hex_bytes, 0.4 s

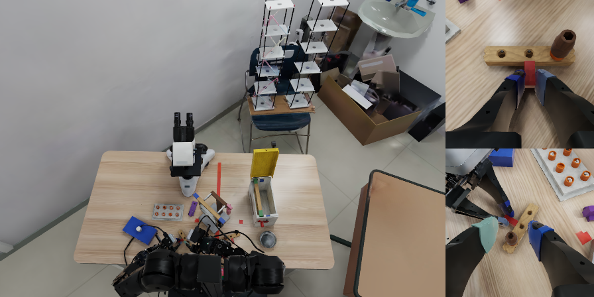R -148 1234 288, -77 54 33, 38 -2 92, 31. L -194 1312 293, 65 57 50, 61 1 -79, 10. Camera 1325, 1 85 52, 100 -1 0

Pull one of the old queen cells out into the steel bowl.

7177E883181788E7FBAF2800800800800800800FFF
